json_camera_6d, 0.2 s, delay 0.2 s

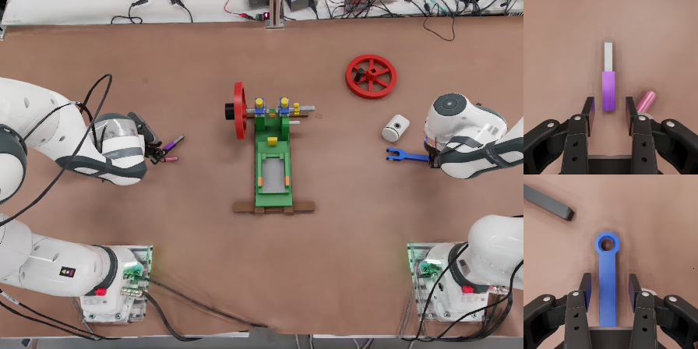R 583 -56 1078, 34 33 88, -15 94 -30, 41. L -351 -92 1103, 36 -4 93, 67 71 -23, 35. Camera 1042, -3 -33 -94
{"right": {"position": [0.583, -0.056, 1.078], "rotation": [0.927, 0.034, -0.373, -0.155, 0.942, -0.299], "gripper": 0.041}, "left": {"position": [-0.351, -0.092, 1.103], "rotation": [0.653, -0.702, -0.283, 0.666, 0.711, -0.226], "gripper": 0.035}}

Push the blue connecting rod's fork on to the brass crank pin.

{"right": {"position": [0.581, -0.058, 1.085], "rotation": [0.932, 0.028, -0.362, -0.146, 0.941, -0.304], "gripper": 0.040}, "left": {"position": [-0.351, -0.092, 1.103], "rotation": [0.654, -0.702, -0.284, 0.665, 0.711, -0.227], "gripper": 0.035}}
